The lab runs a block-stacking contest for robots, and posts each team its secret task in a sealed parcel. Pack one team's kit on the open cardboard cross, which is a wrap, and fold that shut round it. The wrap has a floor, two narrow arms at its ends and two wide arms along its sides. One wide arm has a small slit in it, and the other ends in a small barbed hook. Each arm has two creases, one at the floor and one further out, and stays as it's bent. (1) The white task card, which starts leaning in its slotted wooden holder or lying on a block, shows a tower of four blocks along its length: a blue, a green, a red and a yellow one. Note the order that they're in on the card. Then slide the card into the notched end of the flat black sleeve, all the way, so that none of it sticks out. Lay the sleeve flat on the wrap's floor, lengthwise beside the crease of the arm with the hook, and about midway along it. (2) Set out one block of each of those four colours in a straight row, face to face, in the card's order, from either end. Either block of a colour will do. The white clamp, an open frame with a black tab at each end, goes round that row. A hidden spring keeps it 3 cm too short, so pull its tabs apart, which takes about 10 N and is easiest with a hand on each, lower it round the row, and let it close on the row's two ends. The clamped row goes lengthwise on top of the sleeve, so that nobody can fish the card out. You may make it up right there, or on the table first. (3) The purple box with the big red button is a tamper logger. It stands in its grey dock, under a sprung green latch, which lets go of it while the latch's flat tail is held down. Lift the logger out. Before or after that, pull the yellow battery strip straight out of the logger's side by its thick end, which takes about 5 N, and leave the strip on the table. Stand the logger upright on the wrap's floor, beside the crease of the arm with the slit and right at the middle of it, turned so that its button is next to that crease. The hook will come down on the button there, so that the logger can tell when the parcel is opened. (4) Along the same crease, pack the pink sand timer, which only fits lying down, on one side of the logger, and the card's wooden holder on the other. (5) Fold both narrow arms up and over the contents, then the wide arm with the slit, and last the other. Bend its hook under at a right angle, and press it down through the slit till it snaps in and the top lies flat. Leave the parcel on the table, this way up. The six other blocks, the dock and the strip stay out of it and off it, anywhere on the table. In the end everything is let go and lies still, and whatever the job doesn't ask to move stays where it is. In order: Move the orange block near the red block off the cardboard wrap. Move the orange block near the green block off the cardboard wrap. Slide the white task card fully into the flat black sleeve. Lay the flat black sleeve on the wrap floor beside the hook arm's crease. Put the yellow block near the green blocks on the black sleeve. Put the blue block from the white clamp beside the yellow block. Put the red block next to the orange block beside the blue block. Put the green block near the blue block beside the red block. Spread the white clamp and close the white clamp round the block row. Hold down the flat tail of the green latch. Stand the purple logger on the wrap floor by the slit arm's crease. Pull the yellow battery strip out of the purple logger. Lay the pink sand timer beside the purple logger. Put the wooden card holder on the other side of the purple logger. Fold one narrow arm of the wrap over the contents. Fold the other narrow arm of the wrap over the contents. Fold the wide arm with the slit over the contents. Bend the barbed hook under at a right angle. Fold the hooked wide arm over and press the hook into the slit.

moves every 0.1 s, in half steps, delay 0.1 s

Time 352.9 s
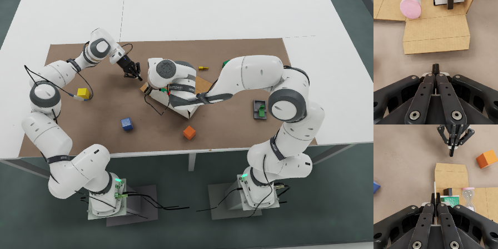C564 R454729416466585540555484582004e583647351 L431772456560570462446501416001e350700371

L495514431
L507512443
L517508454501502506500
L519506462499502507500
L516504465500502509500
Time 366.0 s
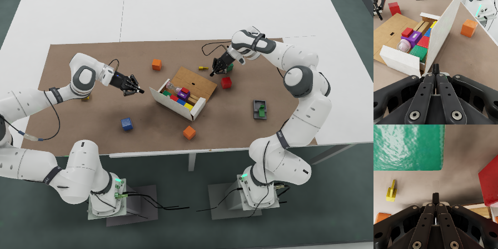C564 R538771465440574472544501410000e620676381 L443742415582556487484500401001e324682326

R496520496 L496486506
R501510502 L497492504
R504502504 L500496500
R504498504
R504496504
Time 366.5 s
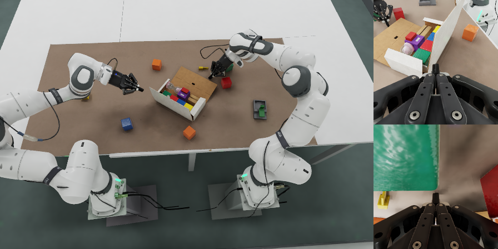C564 R536774463440574470544500410000e619677382 L443740416584554488486501401001e322684326

R504494504 L498502496
R504494504 L498504496
R504496503 L498506496
L497506499
L497504499
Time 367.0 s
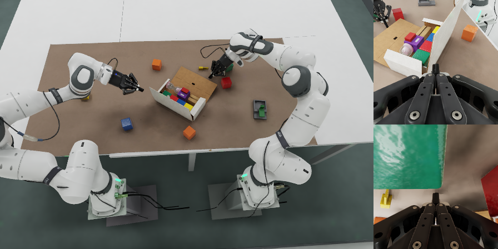C564 R537774464440574471544500410000e619677382 L443739416583554488485501401001e322684326

L498504501
L498504501
L498504501
L498504501
L501512524
L504520545
L526534570
L551544589
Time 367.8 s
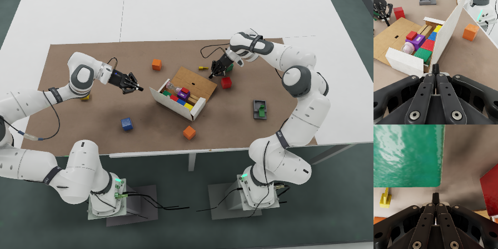C564 R537774464440574470545500410000e619677382 L443740418583554488486500401001e323684328

L584550592
L606554592
L617556587
L617556583
L592554559
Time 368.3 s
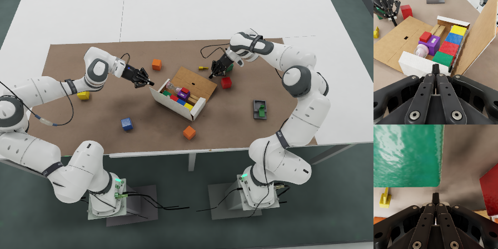C564 R537774464440574470545500411000e619677382 L457747432583554486484499401001e331687347

L567550536
L544544512
L531540496
L524542490
L524548486
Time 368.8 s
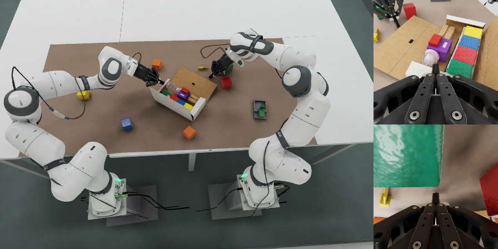C564 R537774464440574470545500411000e619677382 L468753437583555486484499401001e340689358

L522544487
L518536487
L517528489
L514526488
L502502490
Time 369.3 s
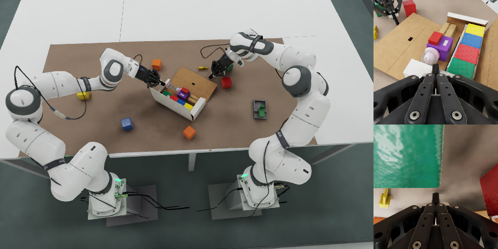C564 R537774464440574470545500411000e619677382 L469755437583555486485499401001e340689359

L487476493
L459444498
L430416503
L387408511
L355412523
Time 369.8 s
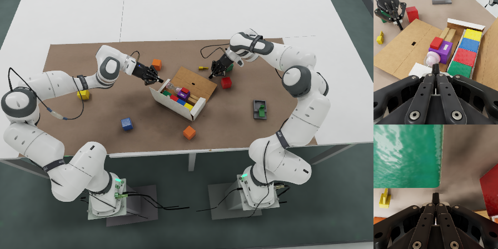C564 R537774464440574470545500411000e619677382 L465747438583554488485501401001e337688355

L344430506
L349444484
L396468431
L439486387
L511500352
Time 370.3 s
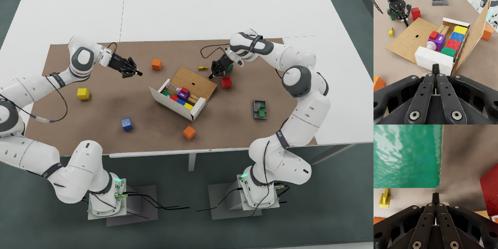C564 R537774464440574470545500410000e619677382 L439735437583555488486500401001e328685340

L562508333
L569526370
L555544412
L528538457
L508524485
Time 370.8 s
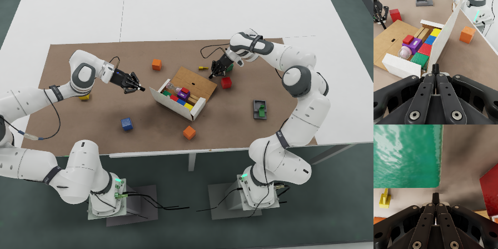C564 R537774464440574470545500410000e619677382 L446738414582555486483499401001e323683327

L499510498
hold
hold
hold
hold
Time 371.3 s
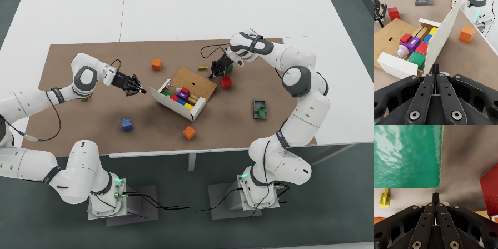C564 R537774464440574470545500410000e619677382 L447740413583555486484499401001e323683327

L498502496
L498502496
hold
hold
hold
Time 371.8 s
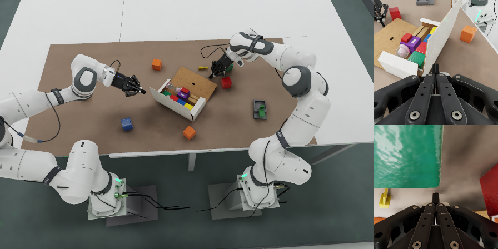C564 R537774464440574470545500410000e619677382 L446740413583554487485500401001e323683326

hold
hold
L505506520
L507512541
L525524568
